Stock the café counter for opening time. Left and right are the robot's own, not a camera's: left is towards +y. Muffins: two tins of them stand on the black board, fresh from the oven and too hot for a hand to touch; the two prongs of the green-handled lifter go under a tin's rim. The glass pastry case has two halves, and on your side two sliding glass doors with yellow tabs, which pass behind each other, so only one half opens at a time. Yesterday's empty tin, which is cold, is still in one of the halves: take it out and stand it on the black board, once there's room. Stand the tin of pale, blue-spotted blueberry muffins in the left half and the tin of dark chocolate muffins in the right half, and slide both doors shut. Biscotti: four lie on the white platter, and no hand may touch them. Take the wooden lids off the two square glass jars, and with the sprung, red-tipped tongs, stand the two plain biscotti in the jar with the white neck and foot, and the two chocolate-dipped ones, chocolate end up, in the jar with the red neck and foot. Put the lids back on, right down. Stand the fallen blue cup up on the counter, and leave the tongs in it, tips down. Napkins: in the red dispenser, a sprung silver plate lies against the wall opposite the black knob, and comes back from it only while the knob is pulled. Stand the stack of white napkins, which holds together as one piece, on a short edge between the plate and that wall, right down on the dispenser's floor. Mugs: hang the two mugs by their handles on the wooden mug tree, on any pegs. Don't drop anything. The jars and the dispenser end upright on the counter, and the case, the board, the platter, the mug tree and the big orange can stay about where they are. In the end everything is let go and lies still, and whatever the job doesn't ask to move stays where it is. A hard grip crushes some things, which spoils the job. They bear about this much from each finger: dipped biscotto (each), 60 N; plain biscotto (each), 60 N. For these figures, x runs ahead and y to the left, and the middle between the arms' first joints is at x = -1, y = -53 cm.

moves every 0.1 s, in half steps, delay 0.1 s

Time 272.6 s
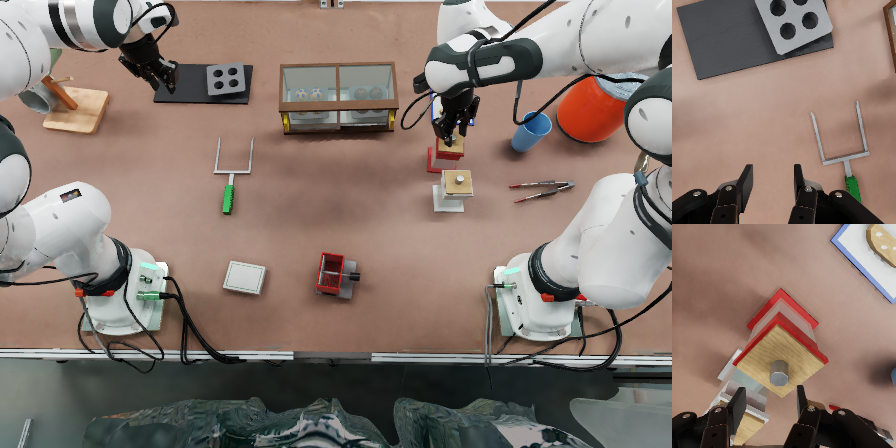C569 R578726395520594472579501561050e610593327 L393702417500600500596500474040e385592306

R500518520
R502514518
R502520512
R500524508
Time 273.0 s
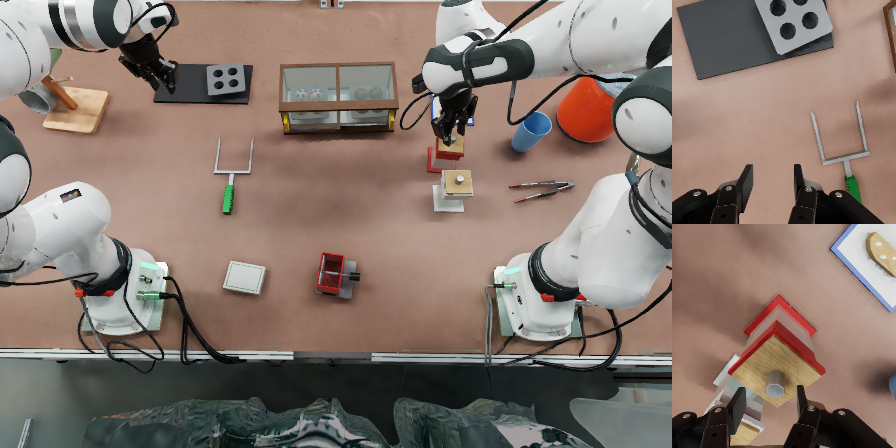C569 R578728397521594473578500563050e608594328 L393702417500600500596500474040e385592306

R498518502
R500508498
R498500498500500500460
R498494496500500502460
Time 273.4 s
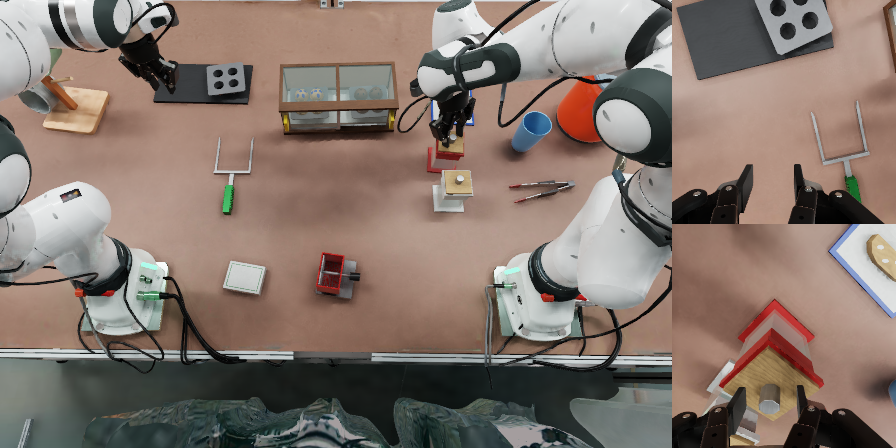C569 R578731398523594473578499563049e604595330 L393702417500600500596500474040e385592306

R498492496500502502460
R502496494500502502467
R502496490500502502482
R500496490500500502482
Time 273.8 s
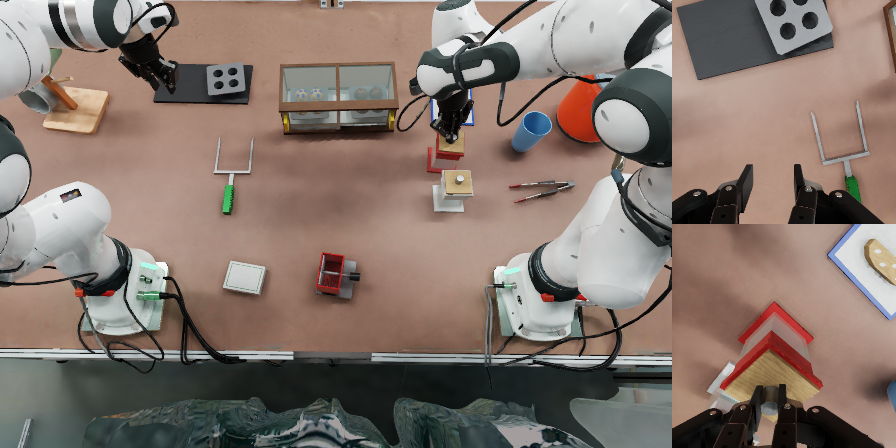C569 R578731399522594473578500563018e604595330 L393702417500600500596500474040e385592306

R500496490500500502482
R500496490
R500496490
R500496490
R500496490
R500486492
R500476496
R502448500
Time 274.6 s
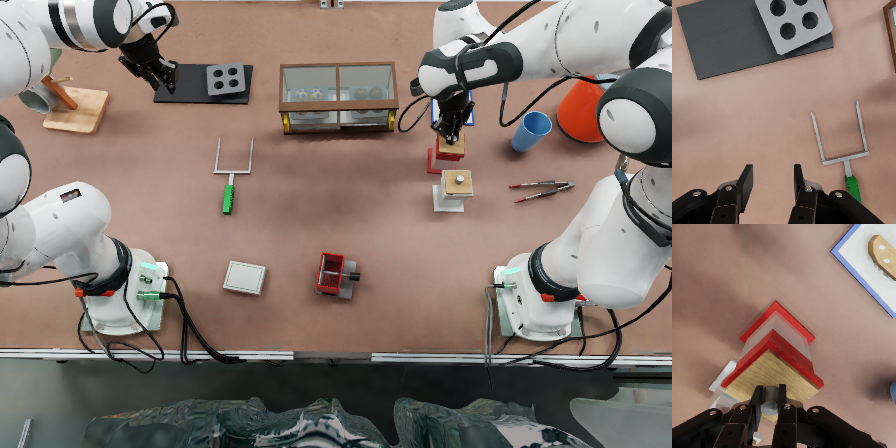C569 R578731397521594473578501563018e606595329 L393702417500600500596500474040e385592306

R504424504
R536436504
R564456507
R590480509
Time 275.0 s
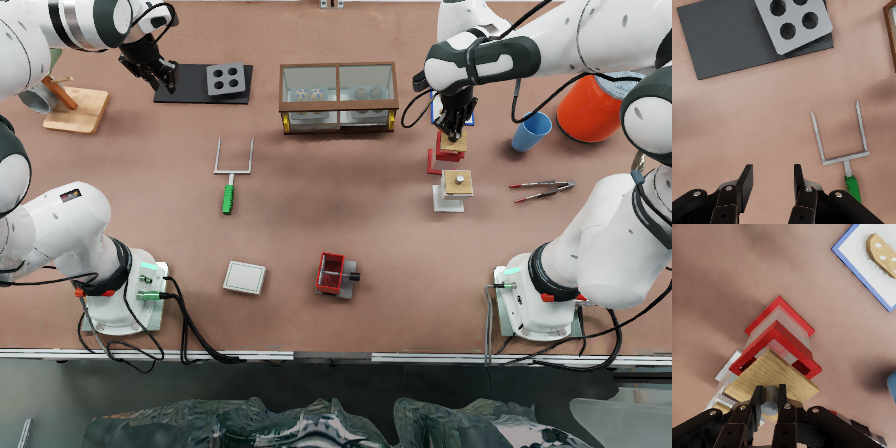C569 R579725396520594473577502564018e611593327 L393702417500600500596500474040e385592306

R606500509502504496490
R608508509
R604512513
R596524513
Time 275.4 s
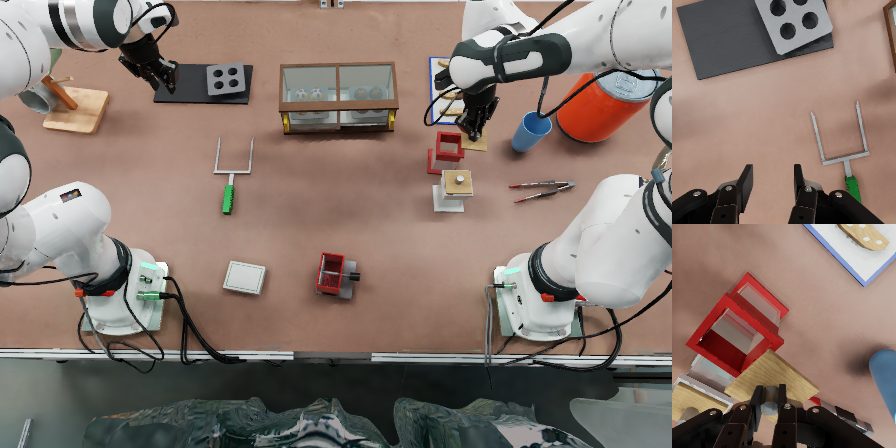C569 R595726396521594472579501562018e619592326 L393702417500600500596500474040e385592306

R590536511
R574536511
R550552513
R530568518502496496490
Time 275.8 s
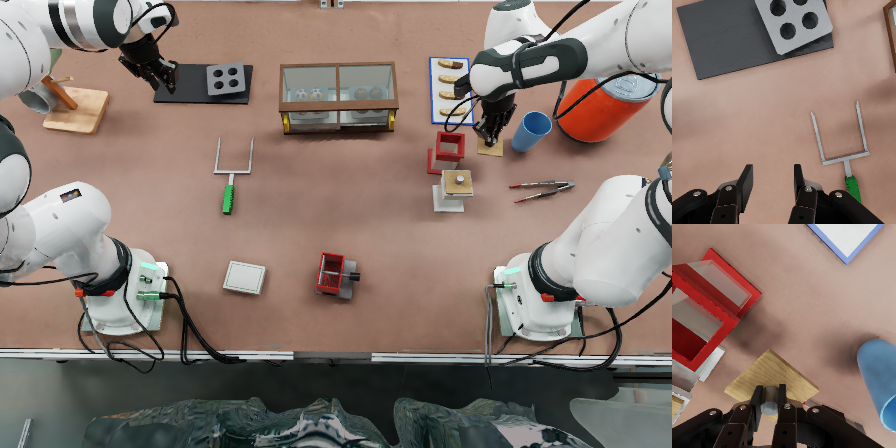C569 R605732395518594472579503561018e621592327 L393702417500600500596500474040e385592306

R518580522502496494490
R518570526500496490490
R520570530500496488490
R516564532500498488490
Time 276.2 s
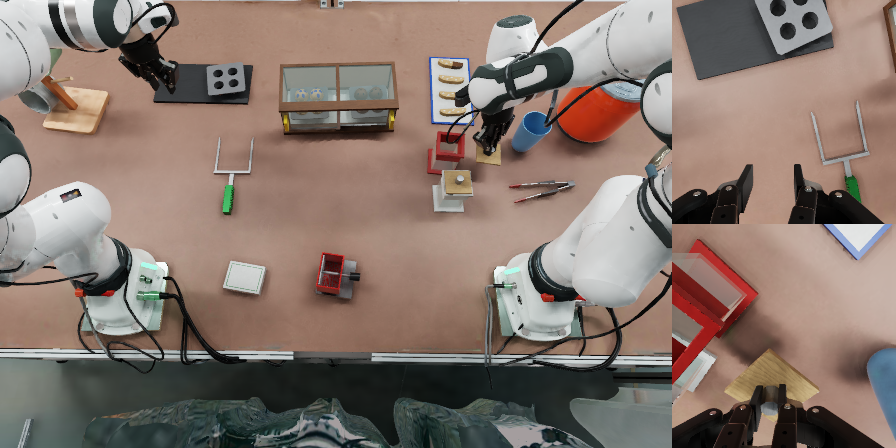C569 R605740394517595473578503562018e617593329 L393702417500600500596500474040e385592306

R512558532500498490490e425534551
R514550532500498492490e435532547
R514540532500498494490
R512532534
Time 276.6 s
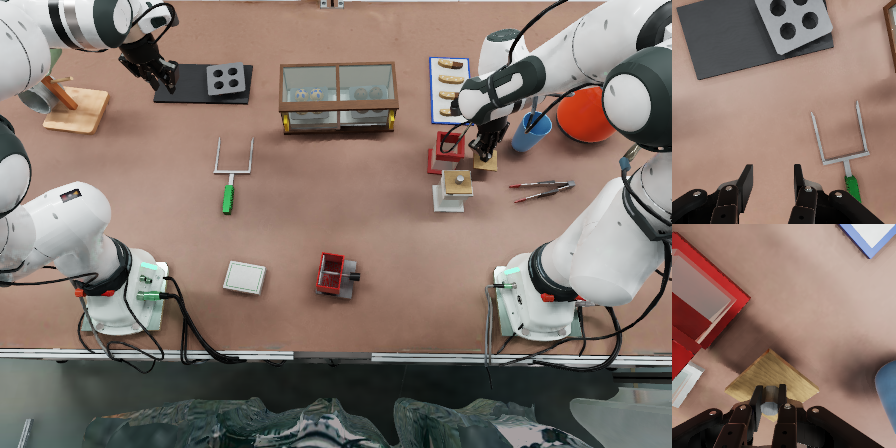C569 R606748393519594473578502562018e609595333 L393702417500600500596500474040e385592306

R510528534
R508528534
R508528532500498494490
R510530532500498494490
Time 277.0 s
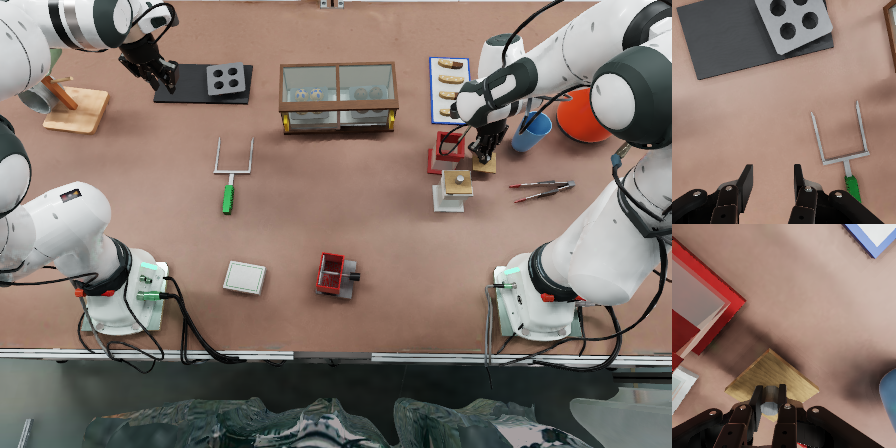C569 R606750394519594473578502562018e607597335 L393702417500600500596500474040e385592306

R510528532500498494490
R510522534500498494490
R510518534500498494490
R508514534
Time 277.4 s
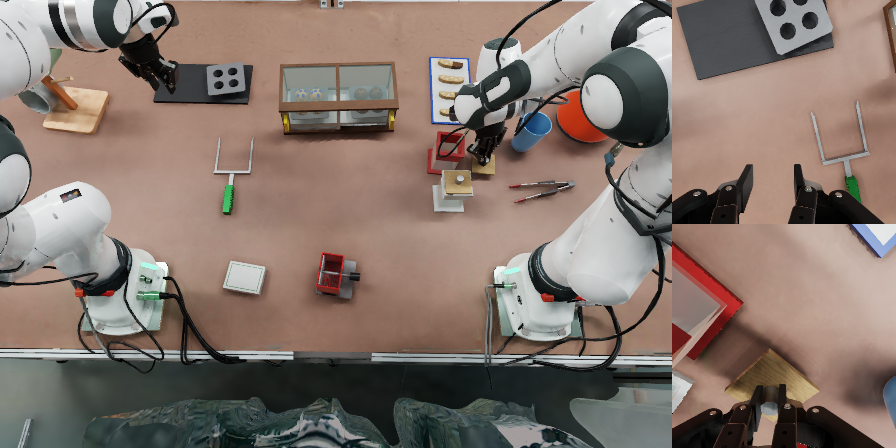C569 R606752393519594473579502562018e605598336 L393702417500600500596500474040e385592306

R508512534
R508512532
R508512532
R510512528
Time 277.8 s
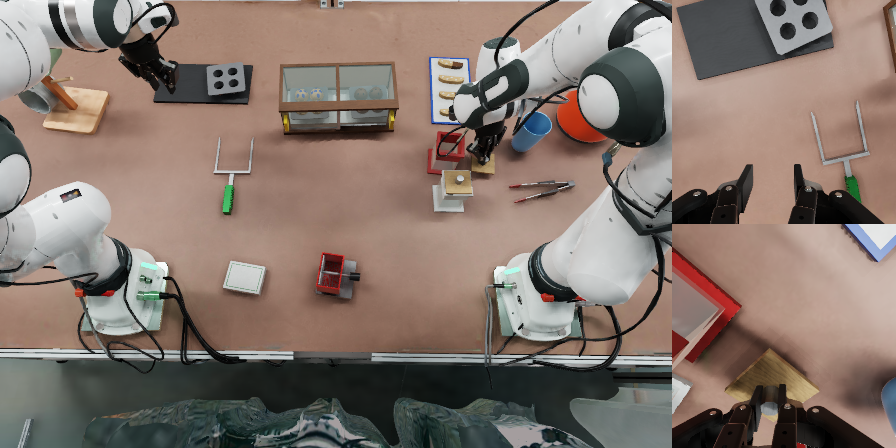C569 R606752395519595474578501562018e603598337 L393702417500600500596500474040e385592306

R510512518
R508510506
R504504498
R500498494
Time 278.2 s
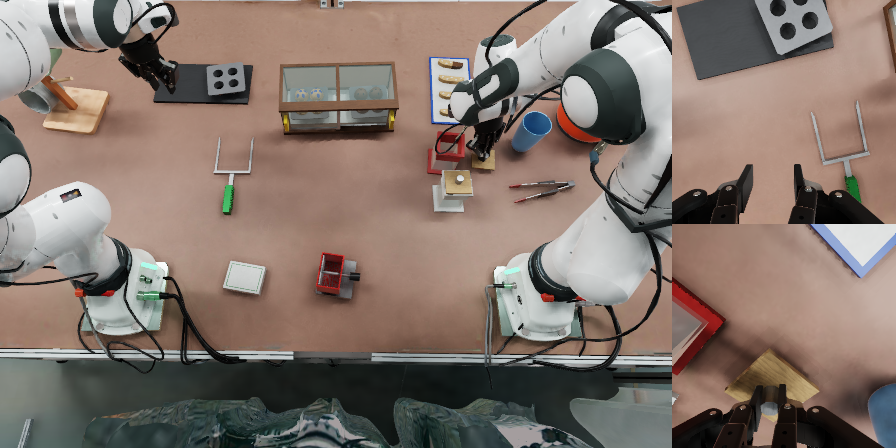C569 R608755398522594474578499563018e600600339 L393702417500600500596500474040e385592306

R498494494
R496492494
R496492494
R496492496
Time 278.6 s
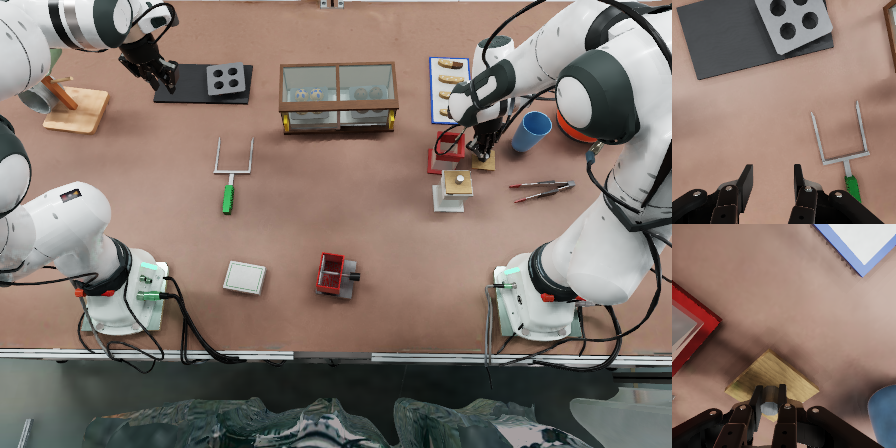C569 R608755398523594473578499563018e600601340 L393702417500600500596500474040e385592306

R496492496
R496492496
R496492496
R496492496
R498494496
R500496496
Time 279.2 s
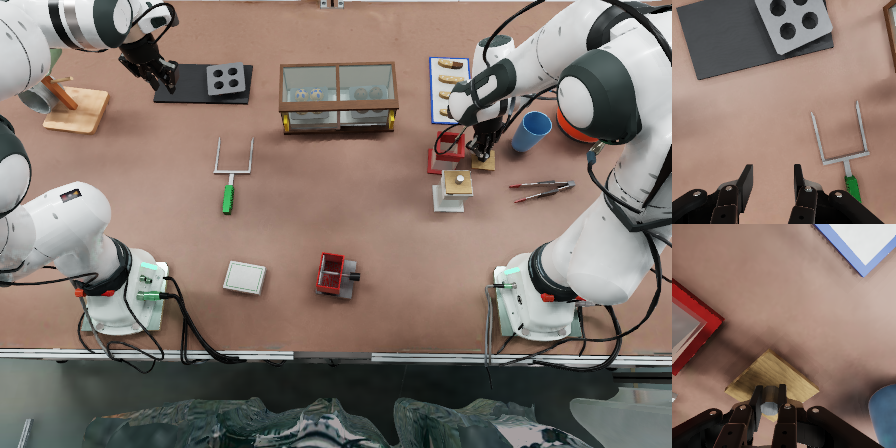C569 R607754398522594473578500563018e600601340 L393702417500600500596500473040e385592306

R502498496
R504500496
R504502496
R504502496
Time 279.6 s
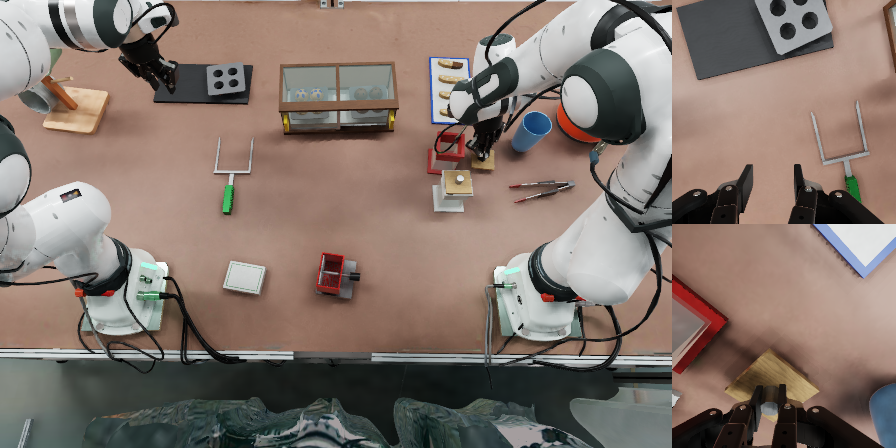C569 R607754398521594473578500563018e601600339 L393702417500600500596500473040e385592306

hold
hold
hold
hold
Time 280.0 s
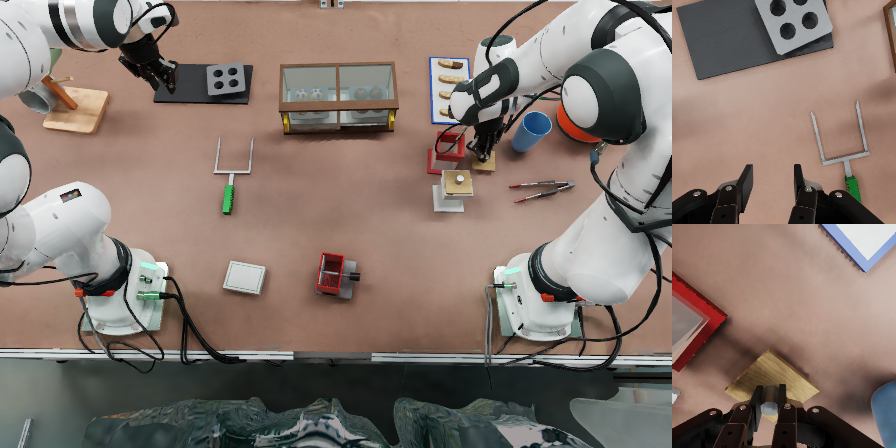C569 R607754397521594473578500562018e601600339 L393702417500600500596500473040e385592306

hold
R500500504502498500532
R500500504502498500532
R500500502502498500532
R500500500500500500522
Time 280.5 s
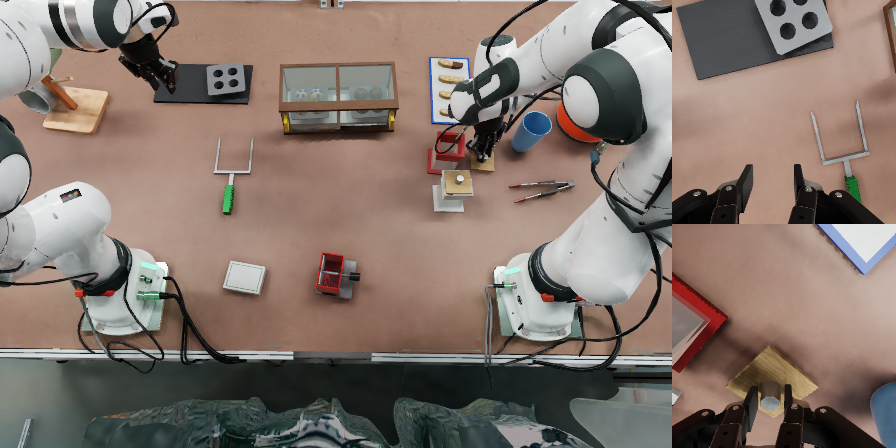C569 R607754398521594473578500562035e601600339 L393702417500600500596500473040e385592306

R502500500500500500509
hold
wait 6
R500456500
R498412500
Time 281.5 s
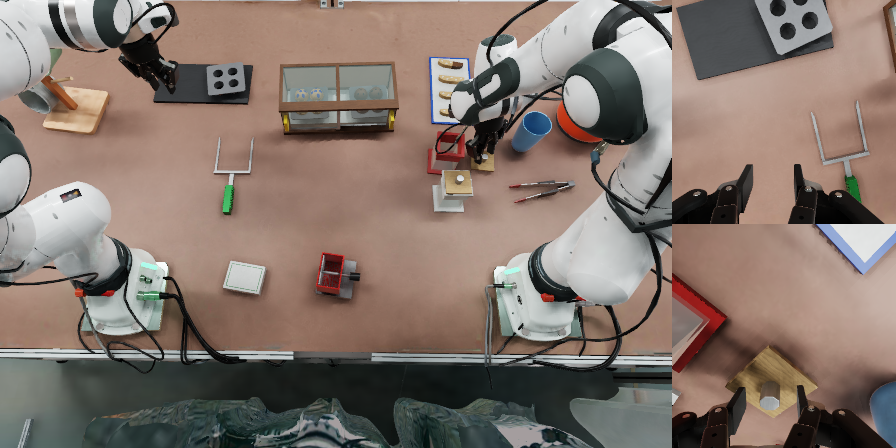C569 R607753398521594474578500563050e603599337 L393702417500600500596500473040e385592306

R472384484500498500500
R438370467500498502500
R413376445500498504500
R405386429500496502500
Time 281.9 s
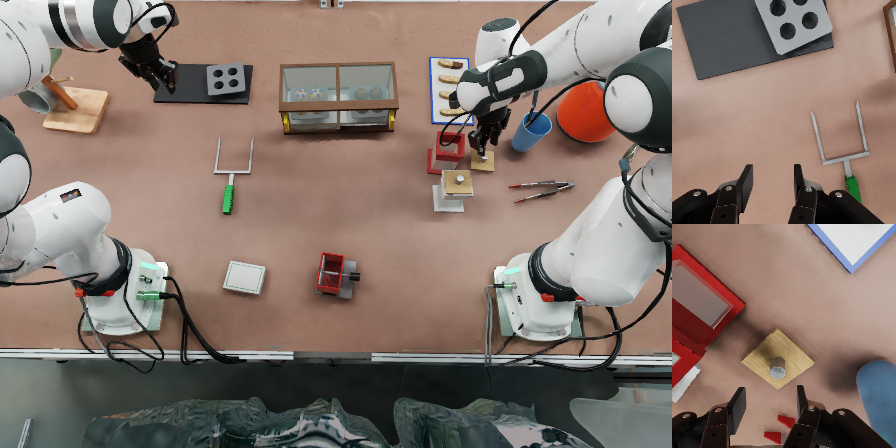C569 R602737396523594474576500565050e614594330 L393702417500600500596500473040e385592306

R413400415
R421408407500496498500
R435412399502496498500
R443414395502496496500
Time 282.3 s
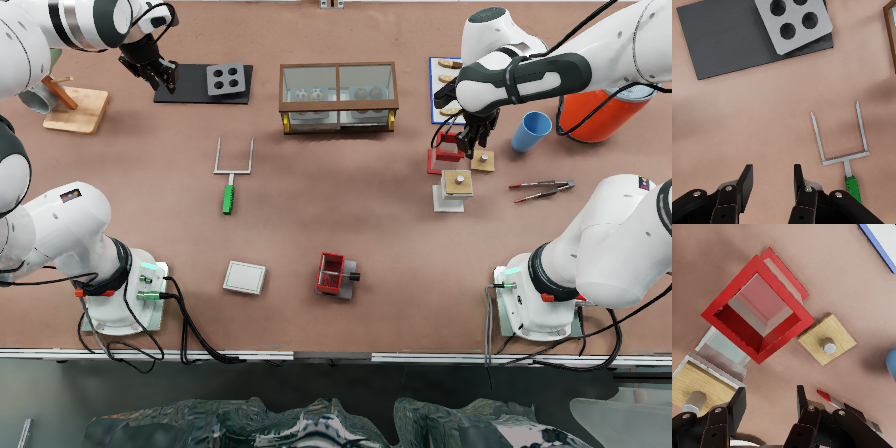C569 R588724383522594474573502568050e629590320 L393702417500600500596500473040e385592306

R459428400
R471442414504498498500
R483458432
R491468448e538504466
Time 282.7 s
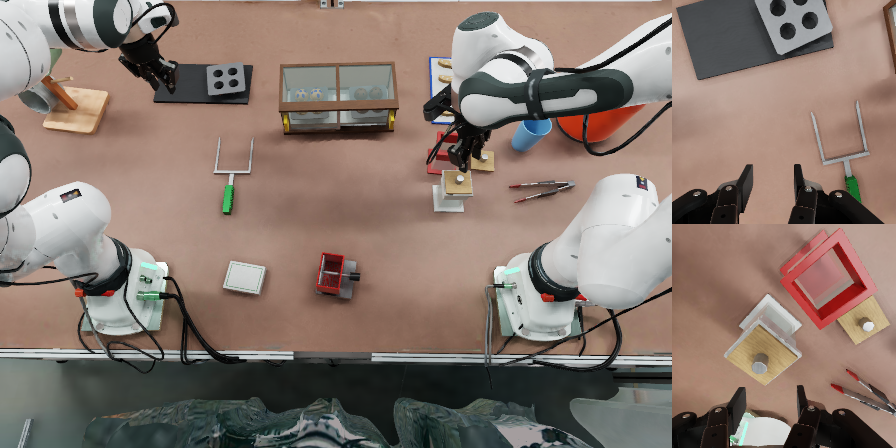C569 R581715369522594474571503570050e640590314 L393702417500600500596500473040e385592306

R498478468504502494500e518502476
R502494486504502494500
R504508498502504494500
R506516504502506494500
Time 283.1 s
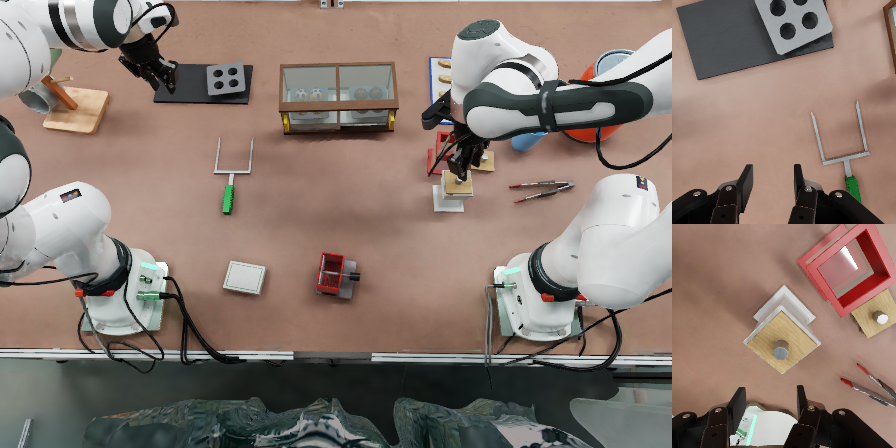C569 R580714364522594475570502572050e644591311 L393702417500600500596500473040e385592306

R502518508502506494500
R500522512502506494500
R500524514502506494500
R500526516502506494500
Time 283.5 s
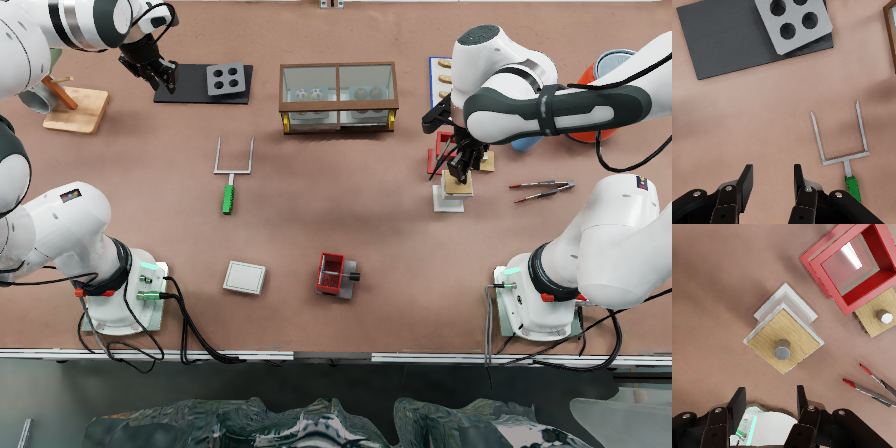C569 R580716363522594475570503572050e644591311 L393702417500600500596500473040e385592306

R500526516502506492500
R500522516502506492500
R500516518500506492500
R500512518500506492500
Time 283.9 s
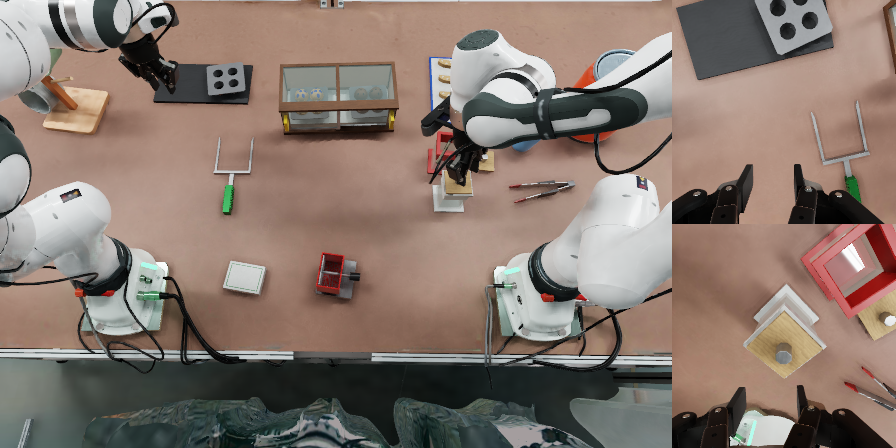C569 R580718363522595476570502572050e643591312 L393702417500600500596500473040e385592306

R500510518500506492500
R500510518500506494500
R500508518502506494500
R498508516500506494500
R498506512500504494500
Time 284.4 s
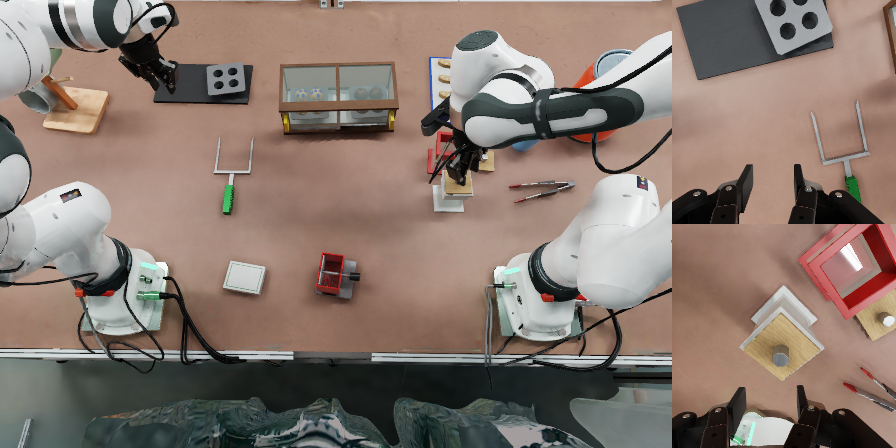C569 R581719364522595476571501571050e641591312 L393702417500600500596500473040e385592306

R496504506500504494500
R496502502
R496500498
R498496496
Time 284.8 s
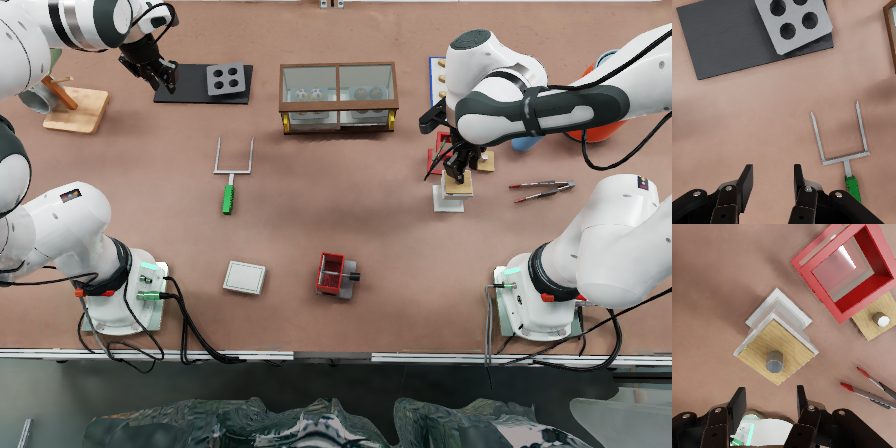C569 R580720366525594476572499570050e638590313 L393702417500600500596500473040e385592306

R502494496
R502494496
R504494496
R502494494
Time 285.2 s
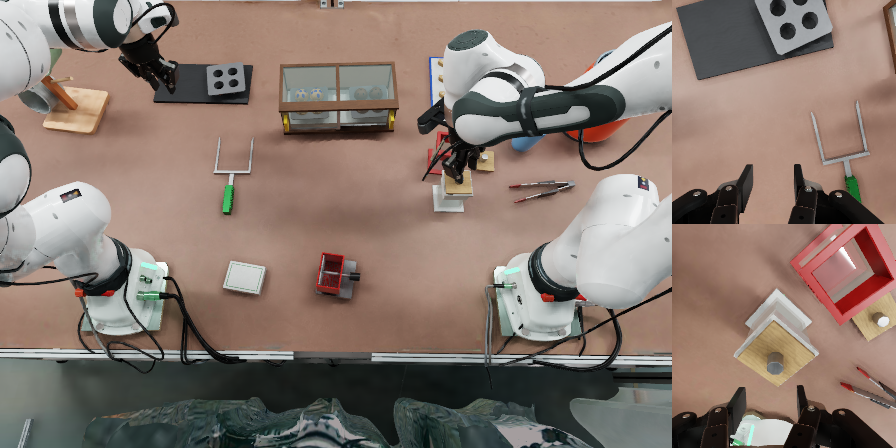C569 R580720366525594476572499569050e637590314 L393702417500600500596500473040e385592306

R502494494
R502494494
R502494494
R500494494
R500496496
R500496496
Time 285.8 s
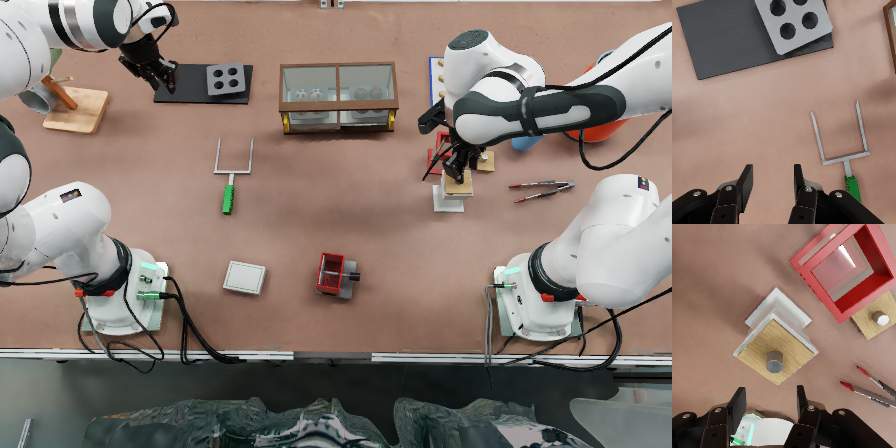C569 R580720366525594475572499569050e637590313 L393702417500600500596500473040e385592306

R500498496
hold
R502502496
R502504496
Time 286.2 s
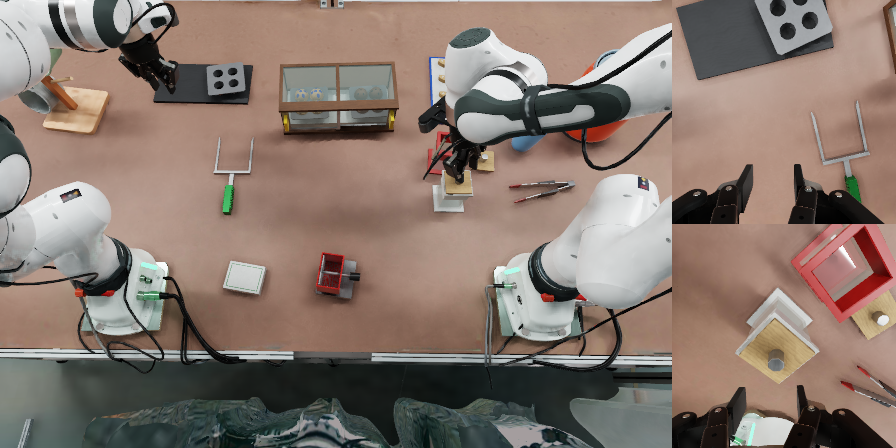C569 R580719365524594475572500569050e638590313 L393702417500600500596500473040e385592306

R502504498
hold
hold
hold
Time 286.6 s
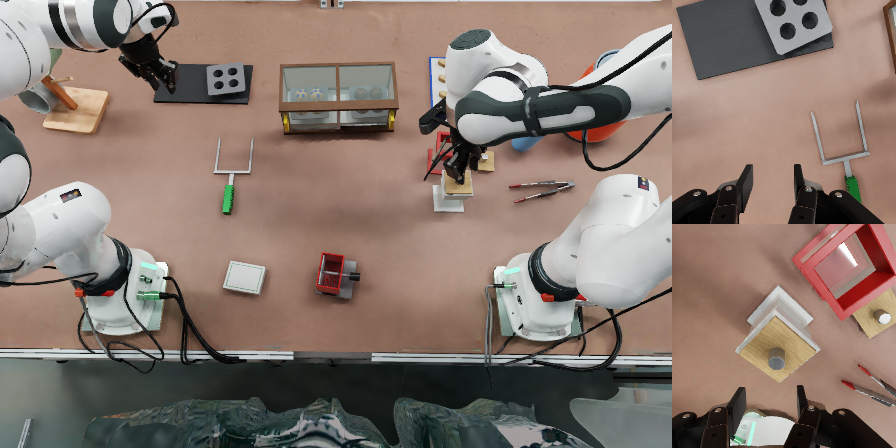C569 R580719365524594475572500570050e638590313 L393702417500600500596500473040e385592306

hold
R498512506
R498524510
R498536512
R498546514
R500552516
R500556516
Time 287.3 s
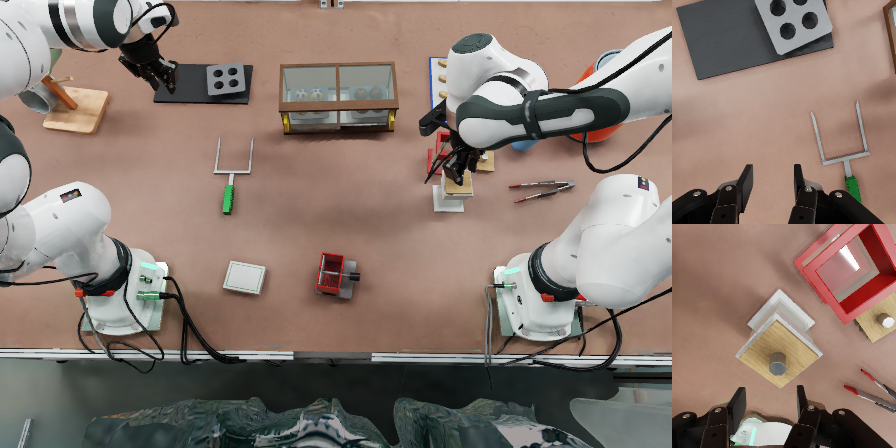C569 R580722365522595476572500569050e637590313 L393702417500600500596500473040e385592306

R500548516
R498538514
R498528514
R496520512
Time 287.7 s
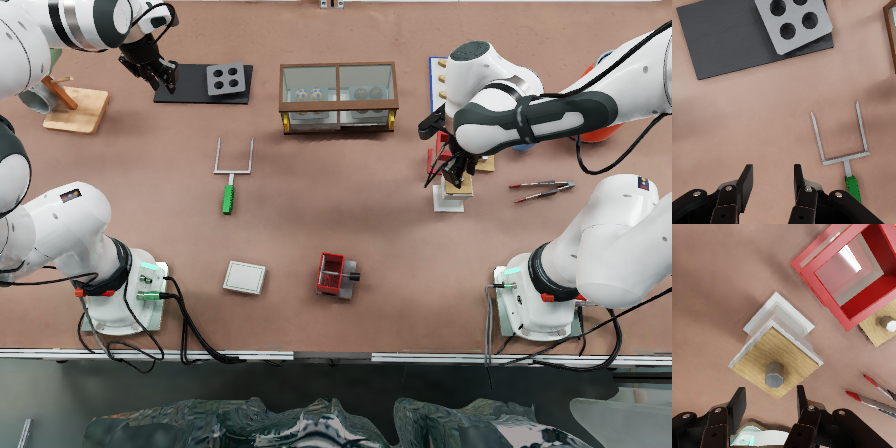C569 R581726365523594476573499569050e635590315 L393702417500600500596500473040e385592306

R496518512
R496516512
R496516512
R498512512
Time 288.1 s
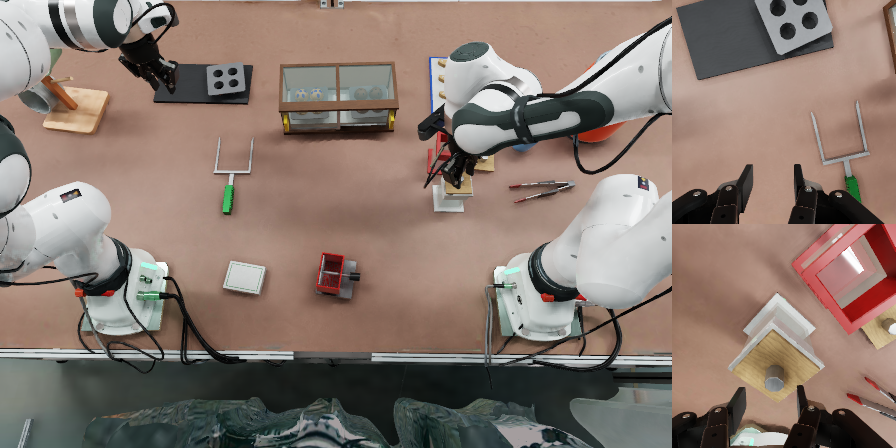C569 R580727365523594476572500569050e633590316 L393702417500600500596500473040e385592306

R498518510
R498524506
R500520502
R502512500
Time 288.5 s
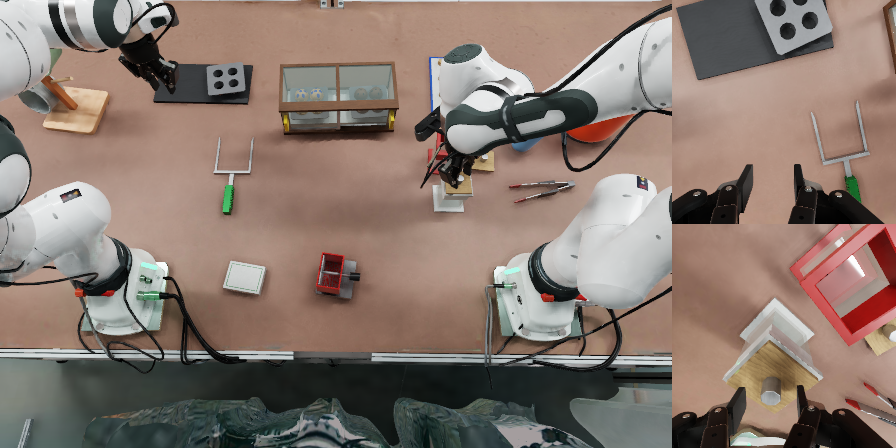C569 R580730367524594476572500570050e629590317 L393702417500600500596500473040e385592306

R502502498500500500460
R500494498500500502460
R500492496500500502460
R504496496500500502467
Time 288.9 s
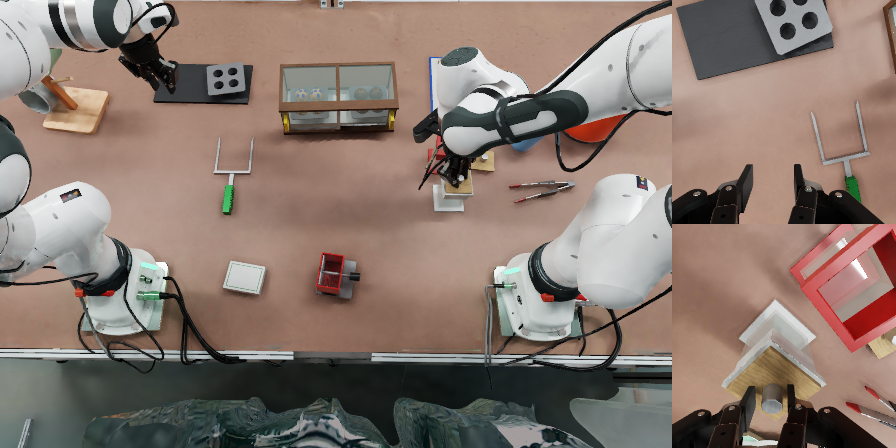C569 R579731367525594475572499570026e627590318 L393702417500600500596500473040e385592306

R506496494500500502482
R506496494500500502482
R504496494500500502482
R504496494
R504496494
R504496494
R504496494
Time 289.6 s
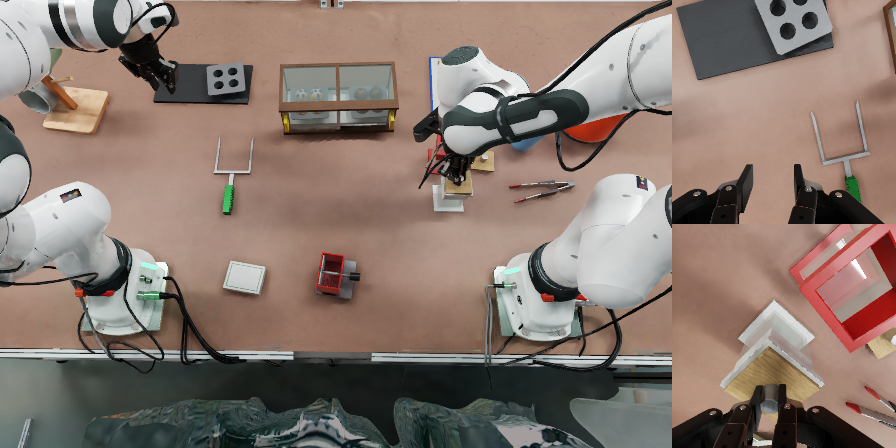C569 R580731367524594475572500570018e627590318 L393702417500600500596500473040e385592306

R504484498
R502474500
R500446502
R498424500
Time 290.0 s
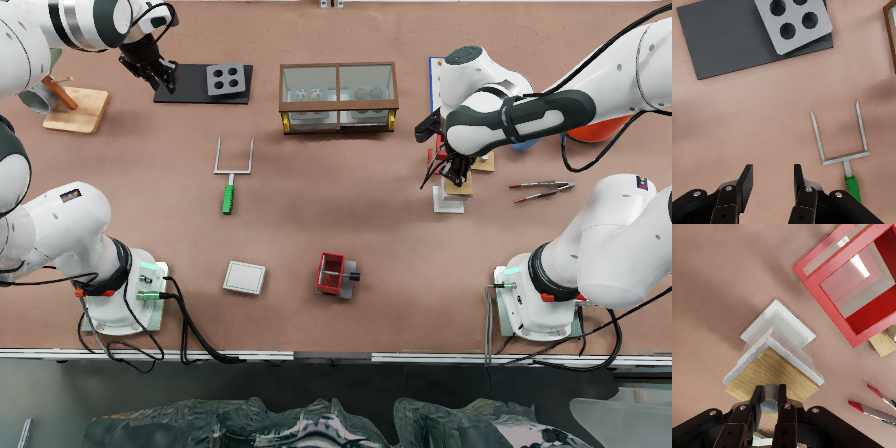C569 R580729366523594475572501570018e631590317 L393702417500600500596500473040e385592306

R474420488
R450426477
R432438465506502496490
R425462447504502494490
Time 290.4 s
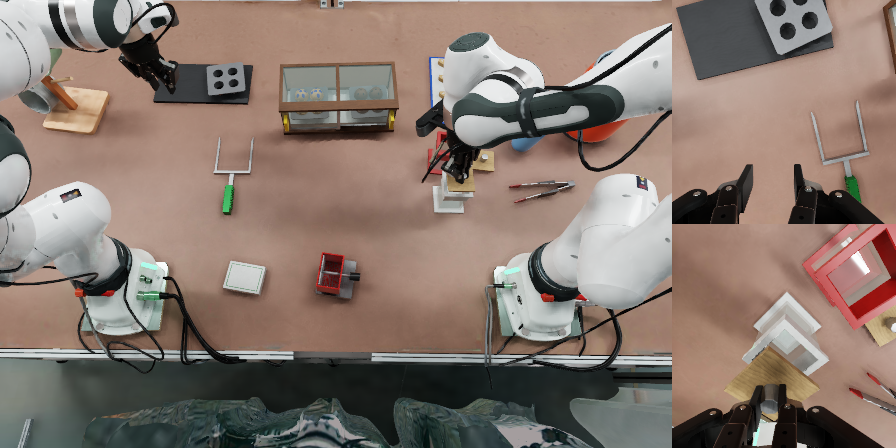C569 R577720363522594475571503570018e637590314 L393702417500600500596500473040e385592306

R423482431502504494490
R425496423500504494490
R445500443500504494490
R457512439498504494490
